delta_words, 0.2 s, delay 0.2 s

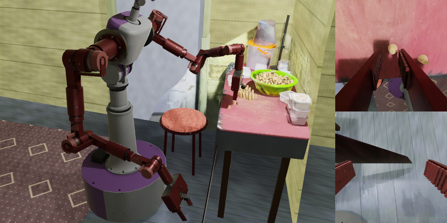R 91 1079 1001, 48 86 -18, -34 -1 -94, 92. L 403 757 1578, 0 100 -1, -33 -1 -94, 22. Base. Head 47 47. Camera 804, 0 48 88, 100 0 0

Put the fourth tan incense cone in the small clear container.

R right 0 tipaway 0 L down 27 near 4 close 1 B500500500 E499499
